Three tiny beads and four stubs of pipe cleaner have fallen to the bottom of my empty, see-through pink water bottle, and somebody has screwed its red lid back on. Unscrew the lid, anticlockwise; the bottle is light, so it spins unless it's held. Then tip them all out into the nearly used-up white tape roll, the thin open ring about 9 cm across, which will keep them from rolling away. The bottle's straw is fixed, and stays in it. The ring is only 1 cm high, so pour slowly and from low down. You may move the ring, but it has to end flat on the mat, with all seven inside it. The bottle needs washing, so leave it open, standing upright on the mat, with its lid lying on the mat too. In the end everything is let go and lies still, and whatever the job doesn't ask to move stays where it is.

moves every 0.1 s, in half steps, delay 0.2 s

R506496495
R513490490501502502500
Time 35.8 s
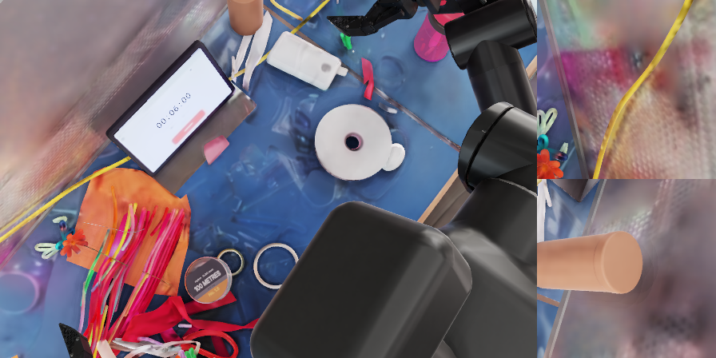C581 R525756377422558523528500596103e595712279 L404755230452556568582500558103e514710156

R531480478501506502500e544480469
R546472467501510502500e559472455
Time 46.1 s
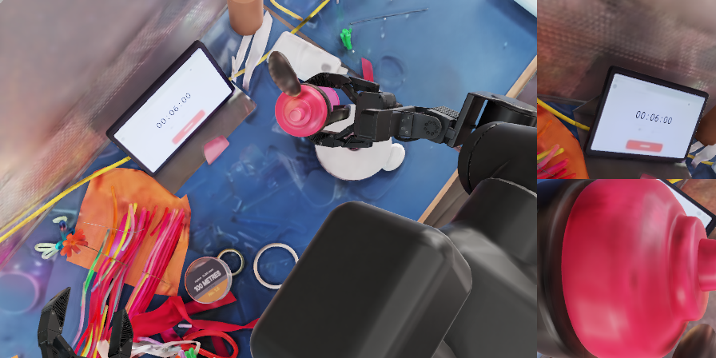C581 R511767327418551526505461592075e624690267 L432747249500546589562570464099e485696133

R437496458507488492490 L518494514497520515500
R436498459507486492490 L518494514498522517500
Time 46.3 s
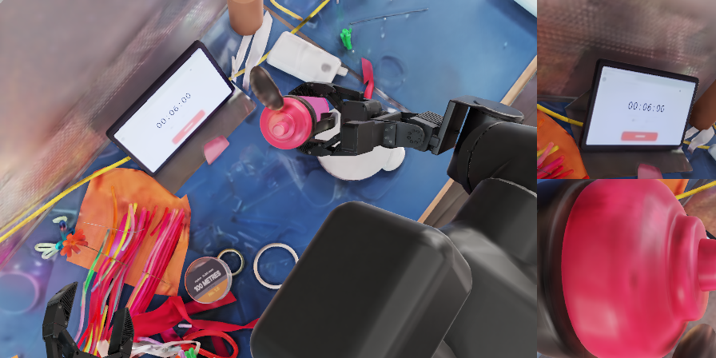C581 R505767323419553524500458591075e623692268 L434746251503547588556573459099e482695134

R437496458505486494490e479524519 L517494515498520517500
R438496459507488492490 L514494515498520517500
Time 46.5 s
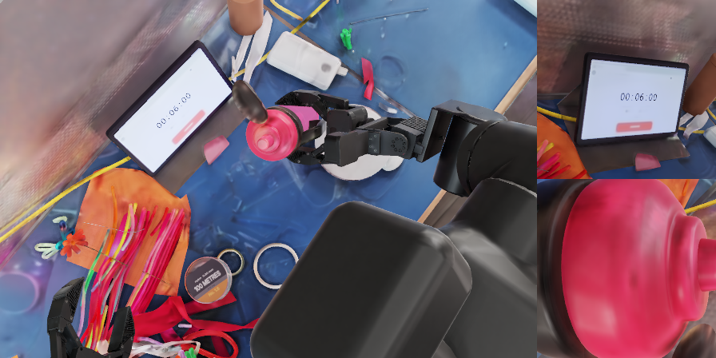C581 R500768318420556522493456590075e621694268 L436746252508548587548575454099e480695134

R436496456508486491490 L519490515498522517500
R434494457507488492490 L517492515497520515500
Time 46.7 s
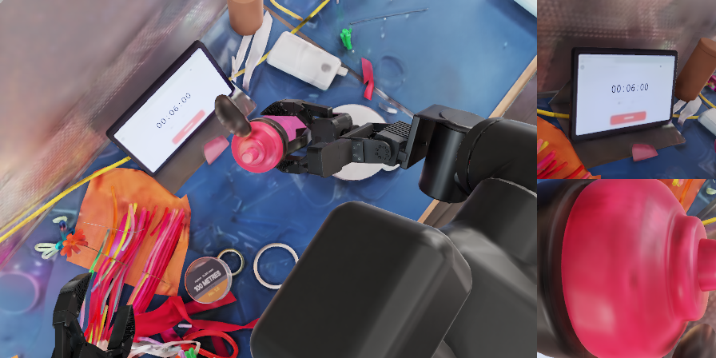C581 R495769314422559520488454588075e618697270 L438746253511549586540577451099e477695135

R436494459507488492490 L517492515497520515500
R433496456507486492490 L518490517498522517500
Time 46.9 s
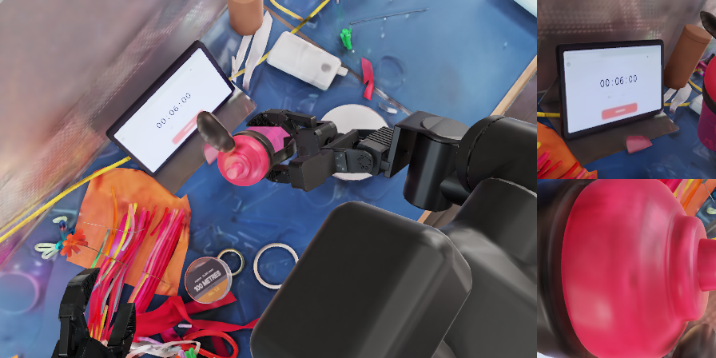C581 R489769310423562518482453586075e615700271 L440745255514551585532578447099e474694135

R436494459506488495490 L517490515498522517500
R436496459506488495490 L518490517498522517500
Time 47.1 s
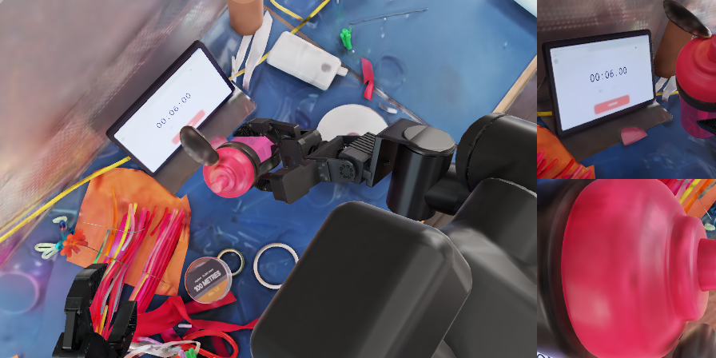C581 R483770305425565516476451584075e611703271 L442745256518553583523579444099e471694136

R436500456507486490490e444534523 L518490517499522518500
R438498459507488492490e445532527 L517490515498520517500
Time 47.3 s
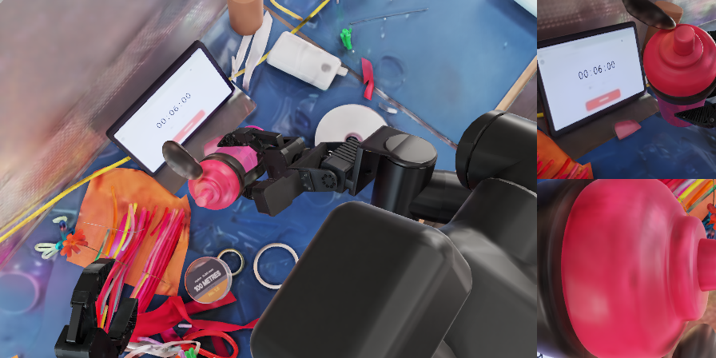C581 R478770301427566514471450582075e606707273 L444744257521555581514580442099e469694138

R441494462506488495490 L518490517498522517495
R453498468505490494490 L519490518499524518495
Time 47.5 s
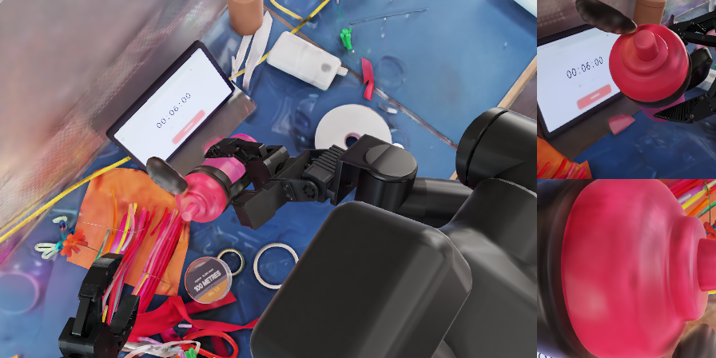C581 R472770297428569513466449579075e601710274 L446744259523557579505580440099e466694139

R458496474505492496490 L515490516499520516500
R475496487 L507492510499510508500
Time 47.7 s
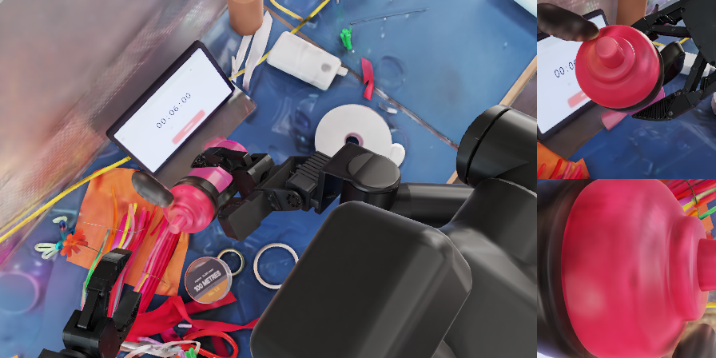C581 R468771293430571512461449577075e596712276 L448743260527559576495579439096e463694141

R481496492502498499490e481506522 L510494510499514511500
R485498494503498498490e482506526 L517494512497520515500
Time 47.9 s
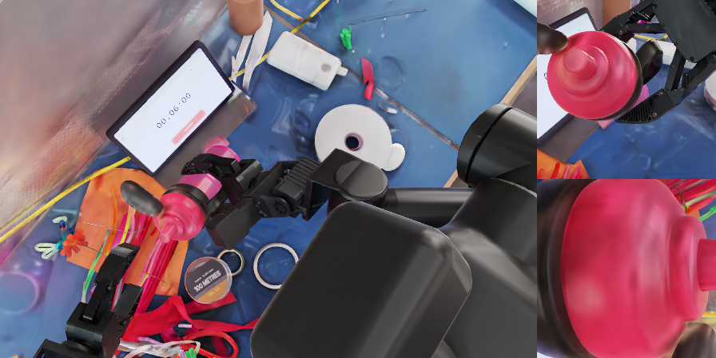C581 R465771291431572511459449576075e593713277 L449742261528561574488579439094e461694143

R482496493 L514490515499518516500
R489498499 L506492511500510510500
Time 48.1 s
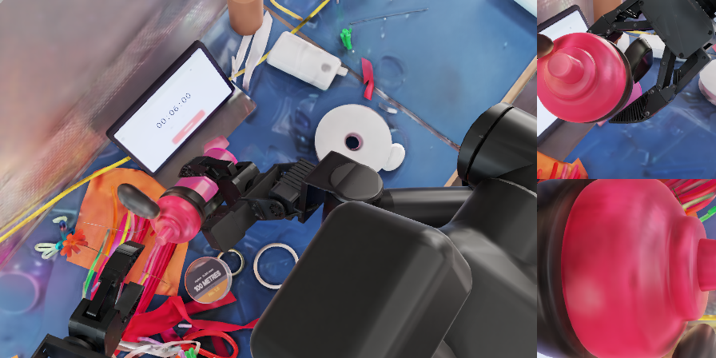C581 R464771291431572511458449575075e592714278 L451742262530563572482577439094e460694144

R494498502 L506494508500510507500
R497496502 L509494508499512508500
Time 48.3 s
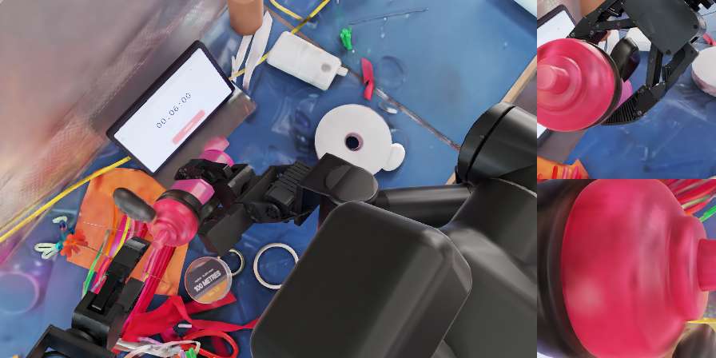C581 R463771290431572511458449575075e591714279 L452742263530564570477576440094e458694145

R497496502e497500520 L507496510499510508500
R497498502e497500522 L510496510500510510500
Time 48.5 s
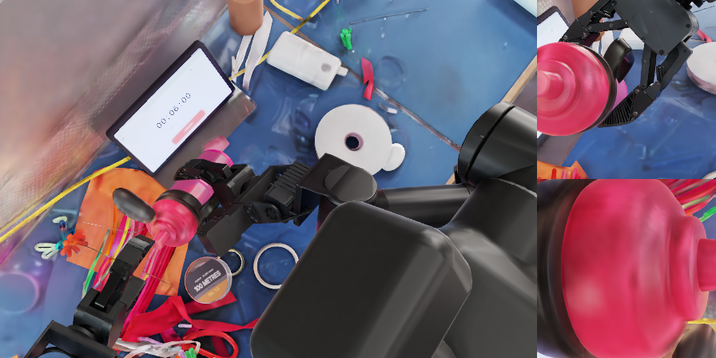C581 R463771290431572511458448575075e590714279 L453741264531566569472575441094e457694146

R497496502 L508496507499508506500
L508494507501506504500
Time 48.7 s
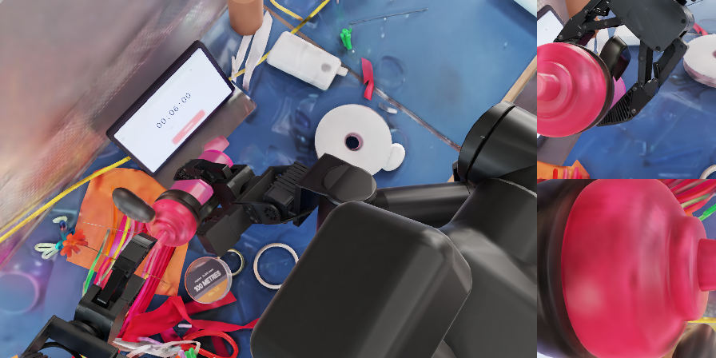C581 R463771290431572511458448574075e590714280 L454741264531567567468574441094e456694148

L505496506499506506500
L506496505500506503500
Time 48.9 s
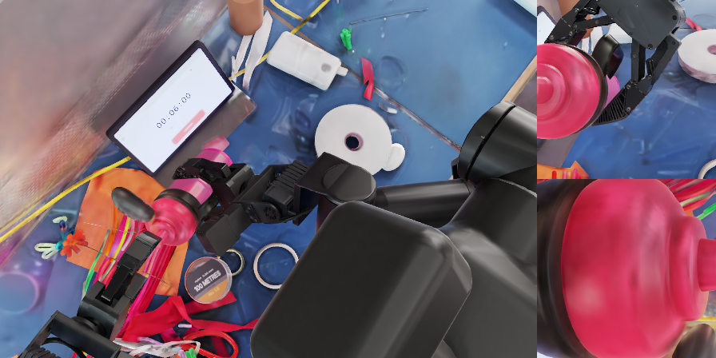C581 R463771290431572511458448574075e590714281 L454741265532567567465574442094e455694148

L504496505
hold
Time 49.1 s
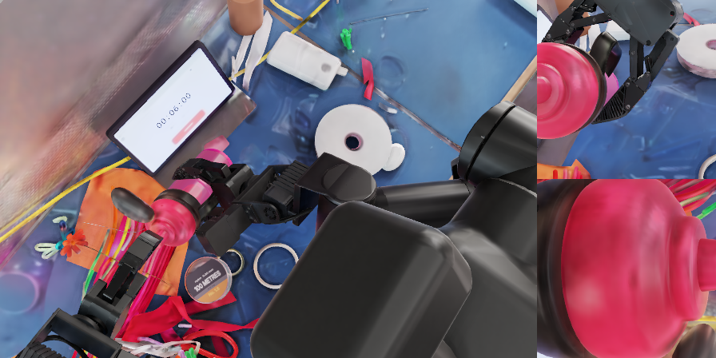C581 R463771290431572511458448574075e590714281 L455741265532568566463573442094e454694149

hold
hold
